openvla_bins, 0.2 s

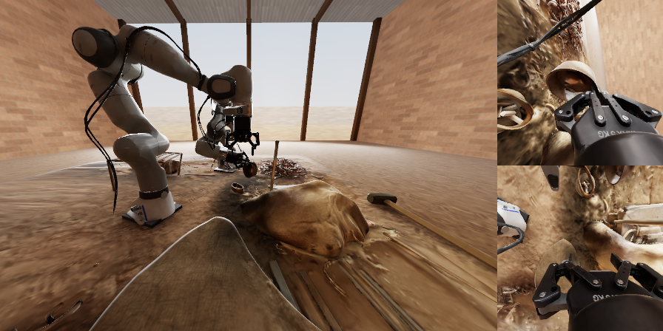R -27 -43 627, -1 96 27, 98 -5 19, 87. L 14 -17 892, 90 26 34, 40 -82 -42, 9. Camera 426, 0 -96 -27

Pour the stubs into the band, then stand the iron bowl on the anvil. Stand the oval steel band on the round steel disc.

128 128 128 128 128 128 254 150 127 130 113 121 150 0
